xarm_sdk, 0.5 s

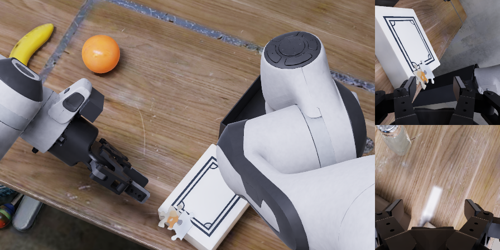R 492 -42 124, -4 -24 -97, -93 -35 12, 78. L 356 199 136, -10 -87 -49, -56 -35 75, 50. Camera 106 7 1046, 38 16 -91, 39 -92 0
right.set_servo_cartesian([491.6, -42.4, 123.9, 173.0, -12.0, -67.8])
right.set_gripper_position(779)
left.set_servo_cartesian([355.9, 198.6, 136.1, 123.1, -27.1, -22.9])
left.set_gripper_position(496)

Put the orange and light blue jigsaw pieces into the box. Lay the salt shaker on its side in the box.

right.set_servo_cartesian([535.3, -65.7, 127.5, 177.9, -46.0, -62.3])
right.set_gripper_position(780)
left.set_servo_cartesian([312.5, 202.3, 111.6, 106.1, -8.3, 6.9])
left.set_gripper_position(497)
